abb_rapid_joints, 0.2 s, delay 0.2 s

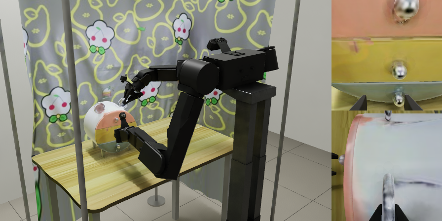R joints -72 -4 73 -35 -60 44 39, 578 156 266, 11 69 -71, 99 -15 1, 10. L joints 2 -23 -9 95 22 2 -23, 480 266 144, 93 -12 -36, -14 -99 -2, 32. Camera -940 1160 878, 72 -61 -34, -65 -76 0
T_ROB_R: MoveAbsJ [-72.0,-4.1,72.6,-35.3,-60.0,43.7,39.1], vmax, fine, tool0;
T_ROB_R: g_MoveTo 9.6;
T_ROB_L: MoveAbsJ [1.7,-23.2,-9.3,94.6,21.8,2.3,-23.4], vmax, fine, tool0;
T_ROB_L: g_MoveTo 31.9;

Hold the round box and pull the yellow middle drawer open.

T_ROB_R: MoveAbsJ [-72.4,-4.2,74.2,-35.2,-60.7,43.8,38.9], vmax, fine, tool0;
T_ROB_R: g_MoveTo 4.5;
T_ROB_L: MoveAbsJ [3.8,-22.1,-10.2,93.0,22.0,1.9,-23.7], vmax, fine, tool0;
T_ROB_L: g_MoveTo 33.5;
